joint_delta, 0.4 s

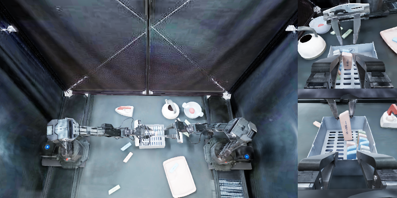R joints -39 2 62 -54 -50 23, 114 -111 91, -5 92 -40, 100 5 -2, 32. L joints 14 9 38 10 -23 3, 103 -28 127, 14 -90 -42, -98 -8 -16, 19. Camera -211 -2 1252, 44 0 -90, 1 -100 1

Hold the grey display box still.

R505520498513497483501 L503531486491496508481
